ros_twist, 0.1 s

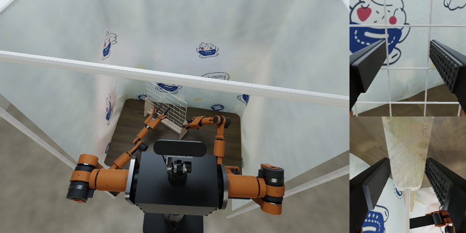R 521 -57 173, 35 50 -79, -82 58 0, 45. L 624 98 235, 81 -56 17, -57 -82 0, 52. Camera -187 14 1390, 53 1 -85, 4 -100 2

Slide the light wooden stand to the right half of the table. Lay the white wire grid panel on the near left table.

right_twist: {linear: {x: 0.000, y: 0.000, z: 0.000}, angular: {x: -0.02, y: -0.01, z: 0.00}}
right_gripper: {position: 0.022}
left_twist: {linear: {x: 0.000, y: -0.001, z: 0.232}, angular: {x: 0.00, y: 0.00, z: 0.00}}
left_gripper: {position: 0.036}
